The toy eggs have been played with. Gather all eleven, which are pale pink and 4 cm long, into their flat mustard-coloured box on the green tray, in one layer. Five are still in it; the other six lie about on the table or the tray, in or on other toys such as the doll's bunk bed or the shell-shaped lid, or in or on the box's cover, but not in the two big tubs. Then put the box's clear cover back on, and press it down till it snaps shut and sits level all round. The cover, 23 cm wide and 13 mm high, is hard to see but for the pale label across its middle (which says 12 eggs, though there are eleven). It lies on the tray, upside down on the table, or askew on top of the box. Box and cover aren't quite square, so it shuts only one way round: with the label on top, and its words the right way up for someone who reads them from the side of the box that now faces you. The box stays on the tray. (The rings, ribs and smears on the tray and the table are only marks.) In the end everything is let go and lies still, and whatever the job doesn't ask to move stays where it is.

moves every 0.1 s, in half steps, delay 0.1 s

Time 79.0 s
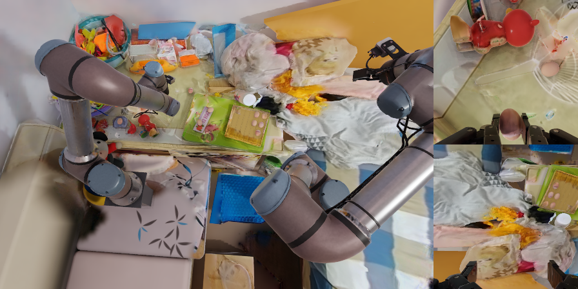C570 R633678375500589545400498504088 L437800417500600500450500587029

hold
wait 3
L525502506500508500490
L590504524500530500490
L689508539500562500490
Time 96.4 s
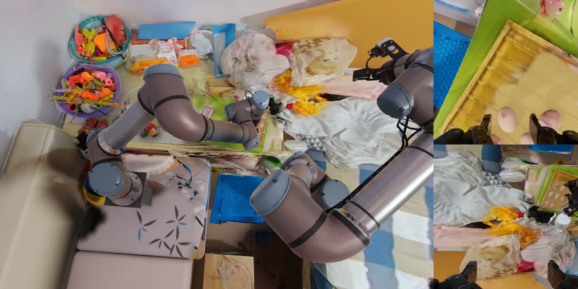C570 R633678375500589545400498504088 L550802384500600500477500597051

L472456508
L486476505
L494486502
L498492502
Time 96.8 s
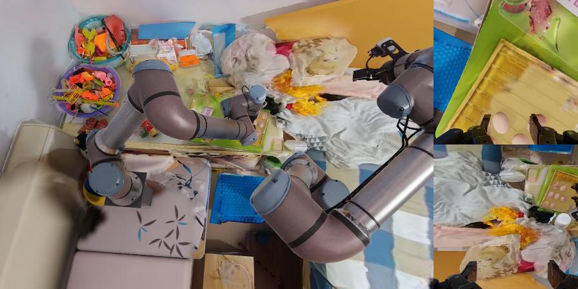C570 R633678375500589545400498504088 L547797385500600500477500597051

L498496502
hold
hold
hold
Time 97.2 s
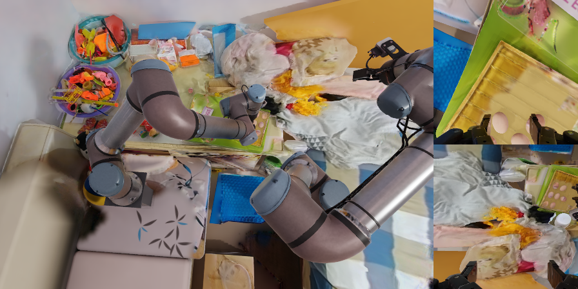C570 R633678375500589545400498504088 L546796385500600500477500597051

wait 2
L498502504
L483506517500502500500
L463510539500506500500
L432516565500510500500
L402522589500514500500
L372528611500520500500
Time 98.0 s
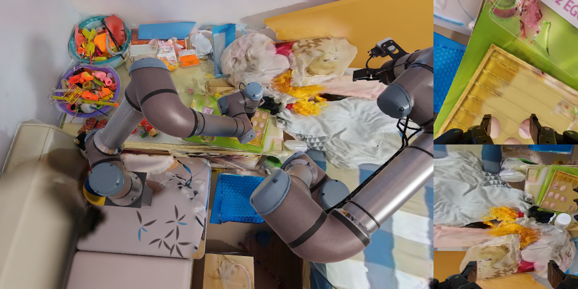C570 R633678375500589545400498504088 L541798391500600500479500598051

L343532628500524500500
L313534638500528500500
L286538642500530500500
L329528606500524500500
